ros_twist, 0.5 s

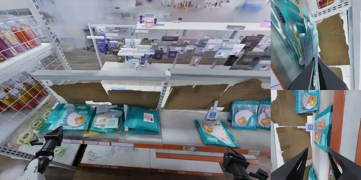R 291 -473 97, 85 -37 -37, -40 -1 -92, 55. L 417 553 112, 97 15 -21, 24 -21 95, 9. Base. Camera 155 59 723, 71 0 -70, 0 -100 0

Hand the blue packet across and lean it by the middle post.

right_twist: {linear: {x: 0.029, y: 0.064, z: 0.058}, angular: {x: -0.32, y: -0.19, z: 0.52}}
right_gripper: {position: 0.056}
left_twist: {linear: {x: -0.003, y: -0.002, z: 0.008}, angular: {x: 0.00, y: 0.02, z: 0.00}}
left_gripper: {position: 0.000}
cmd_vel: {linear: {x: 0.000, y: 0.000}, angular: {z: 0.000}}
